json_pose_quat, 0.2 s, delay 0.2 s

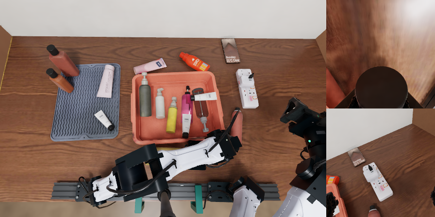R 231 -376 350, 87 -30 -39, -38 -91 -14, 93. L 127 -77 70, 0 27 -96, -100 1 0, 32. Camera 53 30 802, 36 -1 -93, 1 -100 2
{"right": {"position": [0.231, -0.376, 0.350], "rotation": [0.050, 0.808, -0.203, 0.550], "gripper": 0.093}, "left": {"position": [0.127, -0.077, 0.070], "rotation": [0.096, -0.696, 0.705, 0.098], "gripper": 0.032}}

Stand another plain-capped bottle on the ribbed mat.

{"left": {"position": [0.127, -0.081, 0.080], "rotation": [0.095, -0.700, 0.702, 0.089], "gripper": 0.000}}
